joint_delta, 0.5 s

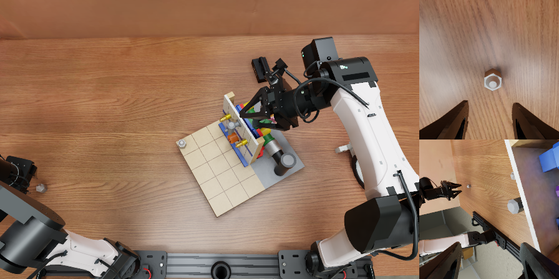R joints 8 99 96 -79 -54 11, 313 -61 270, -5 80 -60, 0 -60 -80, 57. L joints 54 105 75 -56 -2 -26, 205 526 77, 1 6 -100, 98 -21 0, 41. Camera 25 33 888, 36 0 -93, 0 -100 0

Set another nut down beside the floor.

R500500500500500500501 L491514449575492490509
